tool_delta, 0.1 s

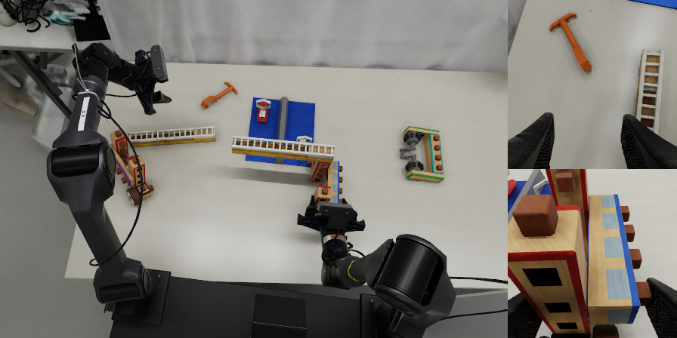R 210 875 282, 7 48 87, 100 1 -9, 74. L -222 774 559, 44 85 30, 20 23 -95, 51. Camera 950, 2 92 39, 100 -2 0

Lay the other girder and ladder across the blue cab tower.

R500500500500500500460 L487528536487501499501
